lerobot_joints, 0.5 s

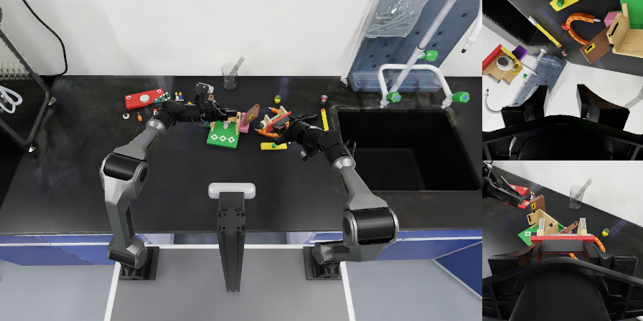R joints 5 81 -54 62 27 104, 390 -174 258, 72 45 -53, 55 -83 4, 58. L joints -16 115 -88 -73 44 60, 465 9 225, 39 -80 -45, 65 59 -48, 38. Camera -199 -12 1038, 50 -2 -87, -1 -100 2
{"right_j1.pos": 5.3, "right_j2.pos": 80.7, "right_j3.pos": -54.5, "right_j4.pos": 62.3, "right_j5.pos": 27.3, "right_j6.pos": 103.8, "right_grip.pos": 67, "left_j1.pos": -16.0, "left_j2.pos": 114.7, "left_j3.pos": -88.1, "left_j4.pos": -73.1, "left_j5.pos": 43.9, "left_j6.pos": 60.5, "left_grip.pos": 44}

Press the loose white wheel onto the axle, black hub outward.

{"right_j1.pos": 7.6, "right_j2.pos": 82.3, "right_j3.pos": -57.4, "right_j4.pos": 59.5, "right_j5.pos": 30.1, "right_j6.pos": 95.9, "right_grip.pos": 19, "left_j1.pos": -9.9, "left_j2.pos": 118.6, "left_j3.pos": -91.2, "left_j4.pos": -69.7, "left_j5.pos": 41.8, "left_j6.pos": 62.9, "left_grip.pos": 45}
